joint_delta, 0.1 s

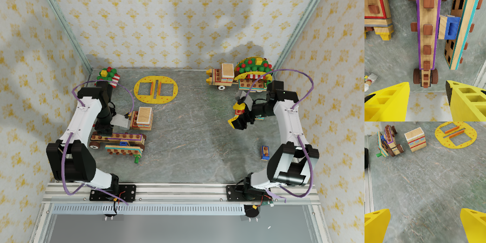R joints -11 84 74 -73 -52 -68, 284 -223 223, 21 76 -61, 90 -39 -18, 86. L joints 3 86 75 -81 -6 89, 246 320 161, -2 11 -99, -100 -1 2, 45. Camera -165 3 954, 49 -1 -87, 0 -100 1

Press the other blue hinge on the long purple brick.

R452423425531571585501 L601506479515655639495
